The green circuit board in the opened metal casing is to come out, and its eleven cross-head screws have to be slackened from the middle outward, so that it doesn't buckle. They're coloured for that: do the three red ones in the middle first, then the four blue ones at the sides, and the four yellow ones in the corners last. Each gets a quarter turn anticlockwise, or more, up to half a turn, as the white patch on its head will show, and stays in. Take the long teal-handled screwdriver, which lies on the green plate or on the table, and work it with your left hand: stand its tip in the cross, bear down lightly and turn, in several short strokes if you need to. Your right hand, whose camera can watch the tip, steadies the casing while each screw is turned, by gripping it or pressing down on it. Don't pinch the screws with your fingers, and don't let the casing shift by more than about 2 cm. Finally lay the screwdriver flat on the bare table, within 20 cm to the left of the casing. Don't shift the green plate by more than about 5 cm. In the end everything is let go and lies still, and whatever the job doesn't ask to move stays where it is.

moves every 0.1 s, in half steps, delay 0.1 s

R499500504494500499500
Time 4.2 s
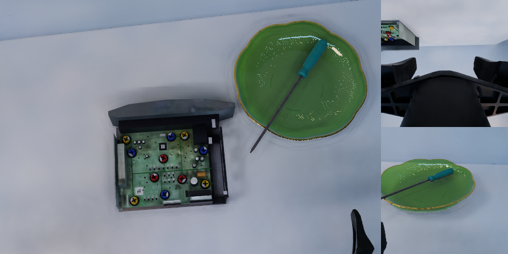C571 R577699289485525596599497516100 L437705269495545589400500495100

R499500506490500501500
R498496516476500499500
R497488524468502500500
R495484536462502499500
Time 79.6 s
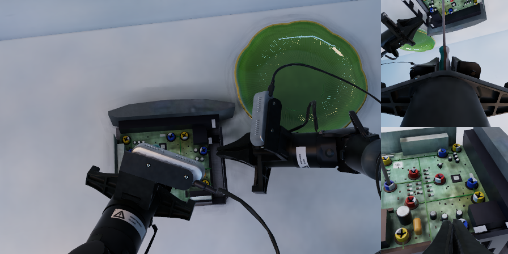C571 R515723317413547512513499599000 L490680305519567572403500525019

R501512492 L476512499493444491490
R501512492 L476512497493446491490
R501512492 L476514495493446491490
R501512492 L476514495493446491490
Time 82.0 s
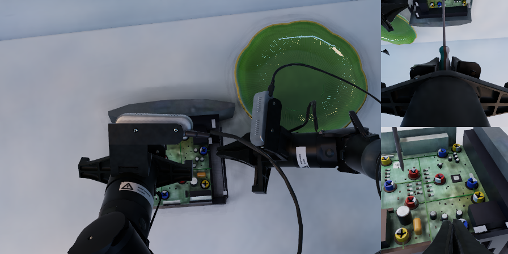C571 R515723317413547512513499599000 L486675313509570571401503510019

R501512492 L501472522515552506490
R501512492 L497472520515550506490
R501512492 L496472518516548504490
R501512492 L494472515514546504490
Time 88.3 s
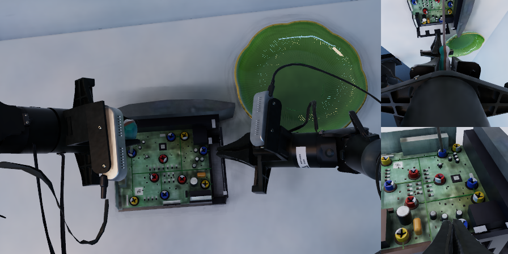C571 R515723317413547512513499599000 L483680313567571520488484598019

R501512492 L490512517495464493490
R501512492 L490512515493456493490
R501512492 L488512515493450493490
R501512492 L488514515493450493490
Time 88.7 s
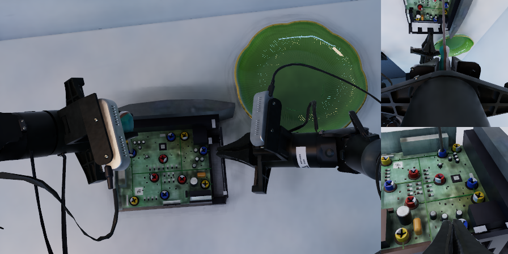C571 R515723317413547512513499599000 L481680317565569533466488593019

R501512492 L488514513495450493490
R501512492 L489514511495450493490
R501512492 L489514509495450495490
R501512492 L491514509495450495490
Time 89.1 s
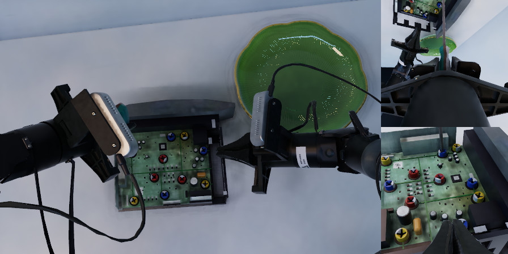C571 R515723317413547512513499599000 L480679319558567547443491582019

R501512492 L489514509495450495490
R501512492 L489514507495450495490
R501512492 L489514505497450496490
R501512492 L489514505497450496490
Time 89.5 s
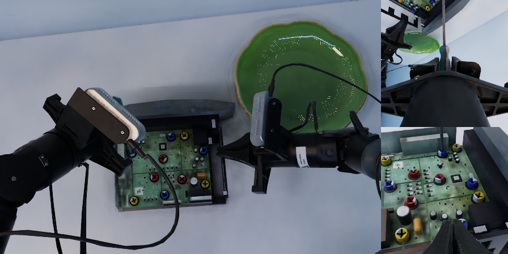C571 R515723317413547512513499599000 L478679322545566561422496563019

R501512492 L490512503497454496490
R501512492 L490514501497456496490
R501512492 L490514499496460498490
R501512492 L490514497497464496490
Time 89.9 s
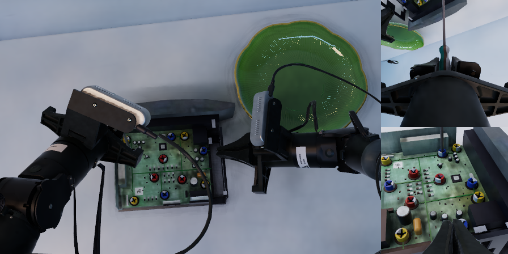C571 R515723317413547512513499599000 L476679323529566570408499540019

R501512492 L490514497496462498490
R501512492 L488516496494460497490
R501512492 L488516496495456495490
R501512492 L484516498494454497490
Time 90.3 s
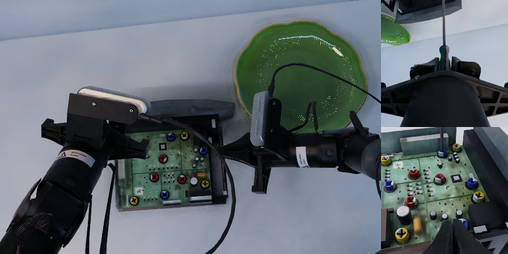C571 R515723317413547512513499599000 L473679324513565575401502515019

R501512492 L484514496495450495490
R501512492 L484514496495450495490
R501512492 L484514496495450495490
R501512492 L485514494493450495490
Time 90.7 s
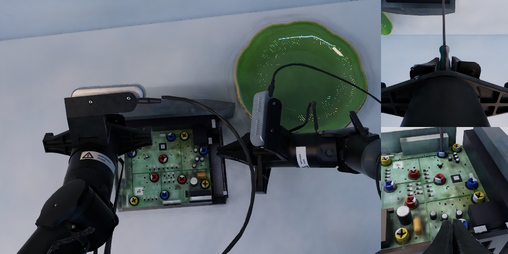C571 R515723317413547512513499599000 L470679324494566574401507486019

R501512492 L487514494493450495490
R501512492 L487514492495452495490
R501512492 L487516490495452495490
R501512492 L487516490495452495490
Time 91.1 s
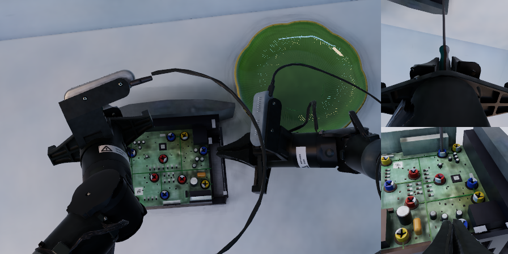C571 R515723317413547512513499599000 L467680323476569569410511458019

R501512492 L487514490493452495490
R501512492 L487516490493452495490
R501512492 L487510490495462493490
R501512492 L487504490497470494490
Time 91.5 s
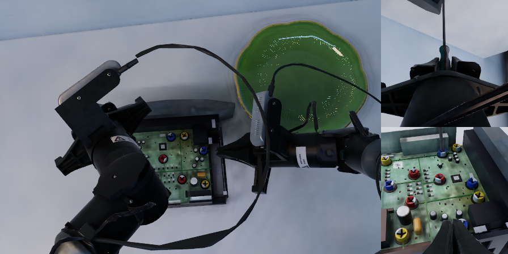C571 R515723317413547512513499599000 L464680322463571560423513437019

R501512492 L487492490501484496490
R501512492 L489482491504492497490
R501512492 L497472494506508499490
R501512492 L502464496508518503490
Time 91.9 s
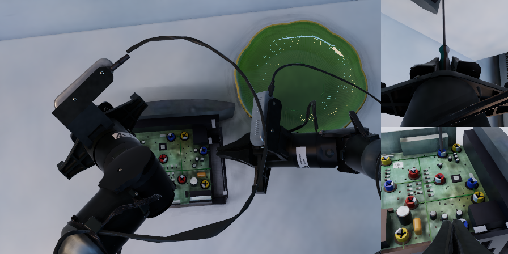C571 R515723317413547512513499599000 L463680321460572557428514432019

R503512492 L512456500507534507490
R503512492 L526452503509546511490
R503512492 L537460507508556513490
R503512492 L543466508508558515490
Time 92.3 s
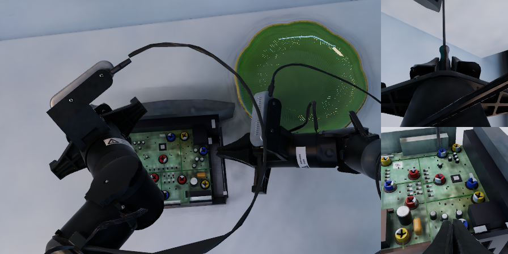C571 R515723317412547512513499599000 L464676320467571562420514441019

R503512492 L543472508510560515490
R503512492 L543476508510560513490
R503512492 L546478506510558513490
R501512492 L543478508510558513490
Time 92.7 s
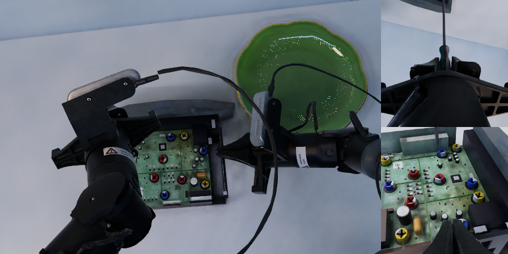C571 R515723317412547512513499599000 L472674321485568572405510471019

R503512492 L541480507511558511490
R503512492 L539480507511558511490
R503512492 L540480505511558509490
R503512492 L540478505511558509490
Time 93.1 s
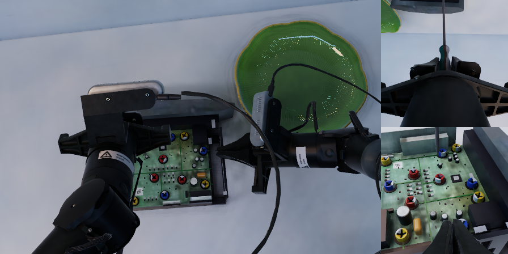C571 R515723317412547512513499599000 L479674322504567574400506499019

R503512492 L540478505511556509490
R503512492 L540478505513556510490
R503512492 L538476505513556510490
R503512492 L535476507515556508490
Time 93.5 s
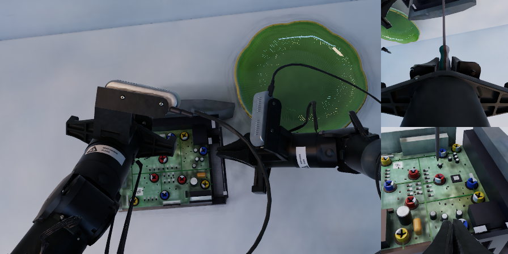C571 R515723317412547512513499599000 L485675322522568570404502528019

R503512492 L533476508515556506490
R503512492 L533474512515556506490
R503512492 L530474514515554506490
R503512492 L528476514515554506490
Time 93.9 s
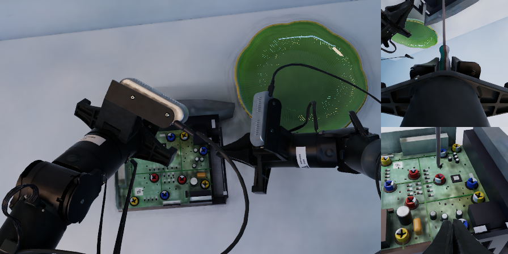C571 R515723317412547512513499599000 L490674322541567561417500556019

R503512492 L527480511513554506490
R503512492 L525482511513554506490
R501512492 L521484511513554506490
R503512492 L517486508513554506490
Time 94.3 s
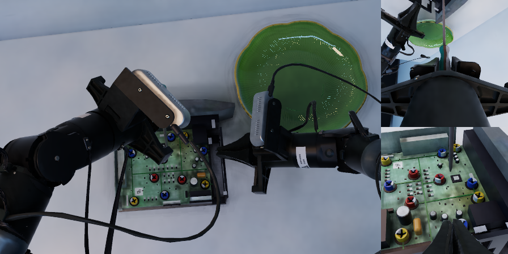C571 R515723317412547512513499599000 L495674324557566549436498577019

R503512492 L513490508511554505490
R503512492 L511494507511554505490
R503512492 L508498503511552505490
R503512492 L506502499511552505490
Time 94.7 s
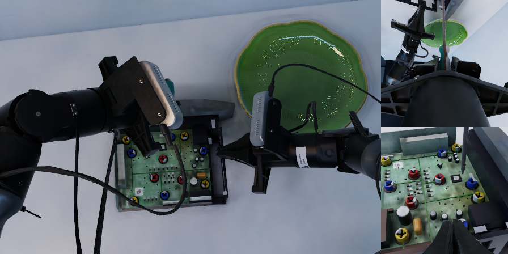C571 R515723317412547512513499599000 L497674325566566535457496590019

R503512492 L503506494511546505490
R503512492 L503506492512540504490
R503512492 L501502492510530503490
R503512492 L501498494508522503490
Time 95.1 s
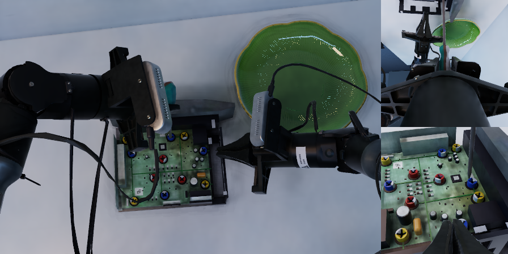C571 R515723317412547512513499599000 L497677324572567519481493598019

R503512492 L500494498506514501490
R503512492 L500492500506508501490
R503512492 L498492500506504501490
R503512492 L498490500506504501490
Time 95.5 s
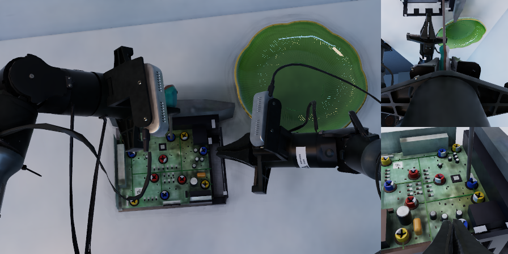C571 R515723317412547512513499599000 L497678323573567516485493599019

R503512492 L498490500506504501490
R503512492 L498490502508504501490
R503512492 L500492502506502501490
R503512492 L500494500
R503512492 L500494500
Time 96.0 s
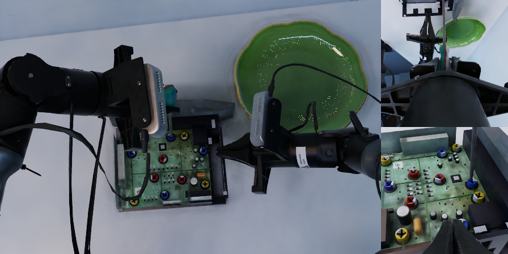C571 R515723317412547512513499599000 L497677324573567516487491599019

R503512492 L500496500
R503512492 L500496500
R503512492 L500496500
R503512492
R503512492
R501512492
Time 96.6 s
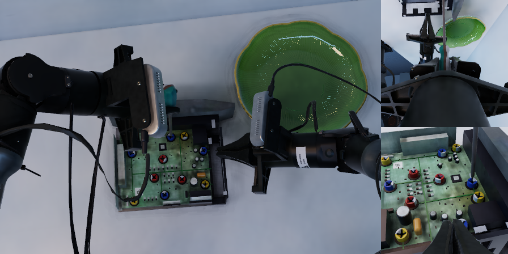C571 R515723317412547512513499599000 L497677323573567516487490599019

R503512492
R503512492
R503512492
R503512492
R503512492 L498504502
R503512492 L498506504
R503512492 L499510504498500500490
R503512492 L499514506
R503512492 L499516506
R503512492 L499516506496500499490
R501512492 L499516506
R503512492 L499514504
R503512492 L499512504
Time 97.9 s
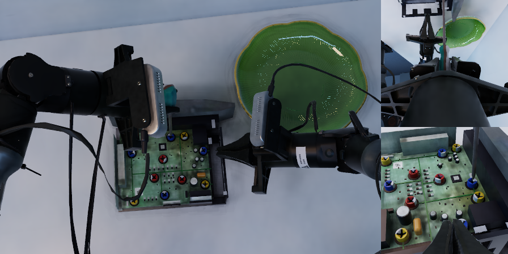C571 R515723317412547512513499599000 L497677324573567516487490599019

R503512492 L499510504
R503512492 L499510504
R503512492 L499510504
R503512492 L502506502
R503512492
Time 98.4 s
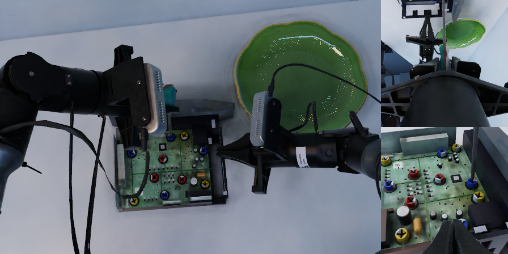C571 R515723317412547512513499599000 L497678324573567516487491599019

R503512492
R503512492
R503512492
R503512492
R503512492
R503512492 L498506502
R503512492 L495510505498498502490
R503512492 L495514507496488501490
R503512492 L493516509494476499490
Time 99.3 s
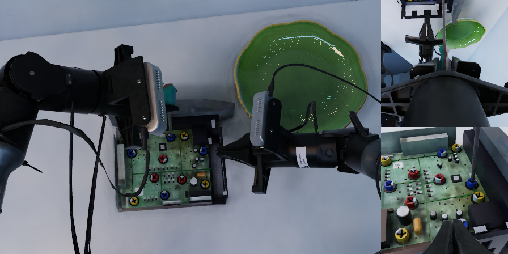C571 R515723317412547512513499599000 L497679325573567516486492599019

R503512492 L493514509494462497490
R503512492 L491514511494452497490
R503512492 L493514509494450499490
R503512492 L493514507496448499490
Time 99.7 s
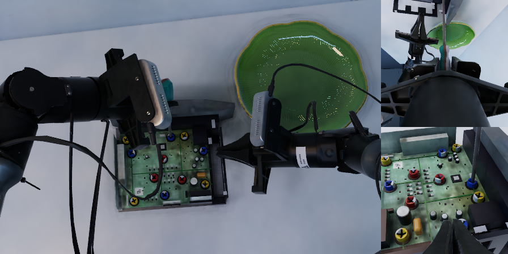C571 R515723317412547512513499599000 L496679327569565531463495593019

R503512492 L493514505496448499490
R503512492 L493514505496448499490
R503512492 L495514505496448499490
R503512492 L493514505496448499490
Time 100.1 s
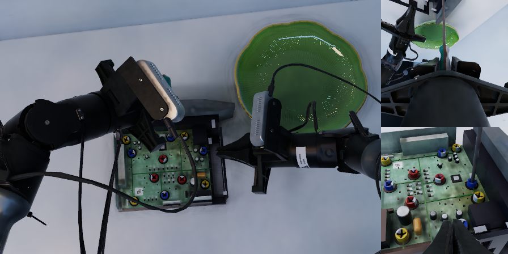C571 R515723317412547512513499599000 L495679329559565549438497578019

R503512492 L494514503496448499490
R503512492 L494514503496450499490
R501512492 L494514501498452500490
R503512492 L494514499498456500490
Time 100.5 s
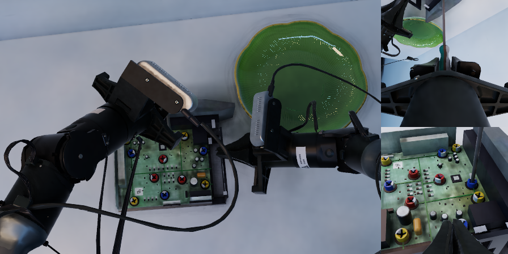C571 R515723317412547512513499599000 L494679330545565561420499561019

R503512492 L494514497498460500490
R503512492 L494514497496462499490
R503512492 L492516497496460499490
R503512492 L492516497496458499490
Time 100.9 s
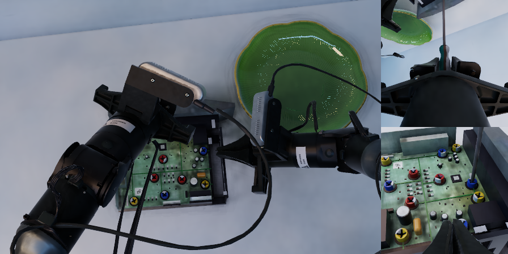C571 R515723317412547512513499599000 L493679331529565570407500538019

R503512492 L492516497496454499490
R503512492 L490514499496450499490
R503512492 L488514498496448499490
R503512492 L488514498496446498490
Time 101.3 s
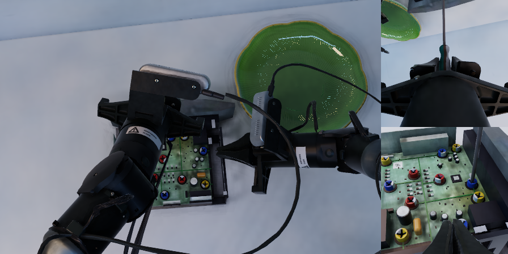C571 R515723317412547512513499599000 L492679331510565575401501513019

R503512492 L488514496496446498490
R503512492 L488514496496446498490
R501512492 L489514495496446498490
R503512492 L491514495496446498490
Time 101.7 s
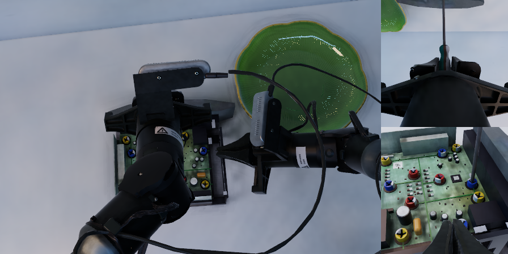C571 R515723317412547512513499599000 L489679331490566574402504483019

R503512492 L491514493496448498490
R503512492 L491512493496450498490
R503512492 L491506493498460498490
R503512492 L489498495500472498490
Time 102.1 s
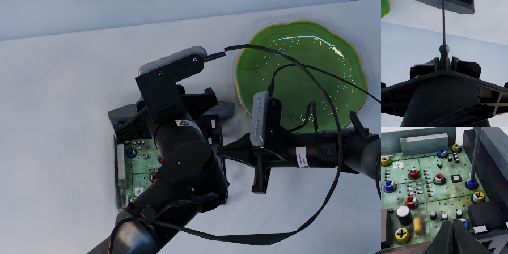C571 R515723317412547512513499599000 L487679331471568568410505457019

R503512492 L487488492502486498490
R503512492 L487476490504494497490
R503512492 L492466487510512499490
R503512492 L492458481514526500490
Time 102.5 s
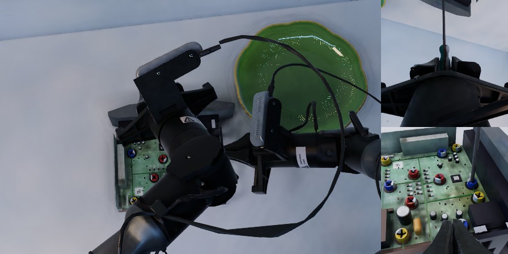C571 R515723317412547512513499599000 L486678330470568567412507453019

R503512492 L495460473516540502490
R503512492 L500462472520550505490
R501512492 L503468474521554507490
R503512492 L505474476521554509490
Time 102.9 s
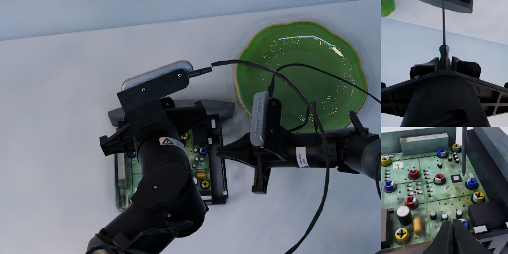C571 R515723317412547512513499599000 L486674324487564576404512474019

R503512492 L508480481519554510490
R503512492 L508482485517554510490
R503512492 L509484491515554512490
R503512492 L513484494514554514490
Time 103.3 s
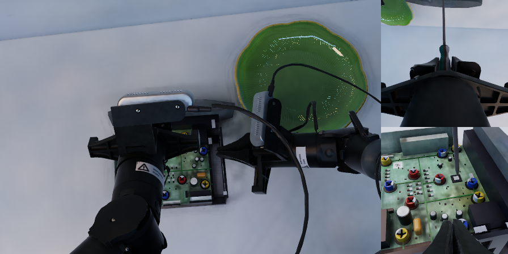C571 R515723317412547512513499599000 L487673322505559580401510499019

R503512492 L517486496512554514490
R503512492 L519488496510552513490
R503512492 L518488498509548511490
R503512492 L516488500507542509490
